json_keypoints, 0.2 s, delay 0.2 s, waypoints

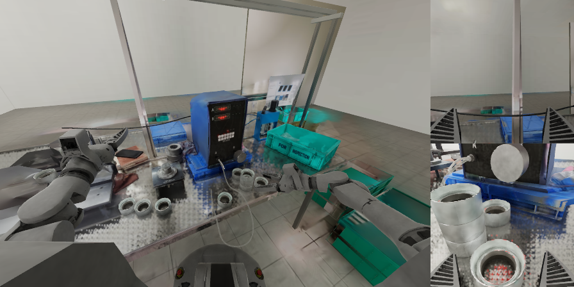R 365 -225 21, 51 72 -48, 81 -58 -1, 119. L 278 440 368, 96 25 8, 26 -97 0, 119. Base. Camera -233 27 612, 87 0 -50, 0 -100 0
{"right": {"points": [304.7, -310.8, 79.4, 308.9, -184.7, 21.9, 422.0, -265.3, 21.1]}, "left": {"points": [162.1, 409.3, 358.4, 295.6, 372.6, 367.9, 259.9, 507.2, 368.3]}, "base": [0.0, 0.0, 0.000]}

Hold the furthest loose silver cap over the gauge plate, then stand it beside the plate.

{"right": {"points": [306.7, -308.8, 79.3, 327.2, -194.2, 21.9, 407.7, -251.8, 21.1]}, "left": {"points": [162.5, 409.1, 359.1, 296.1, 372.7, 368.5, 260.1, 507.2, 368.8]}, "base": [-0.3, 0.2, 0.000]}
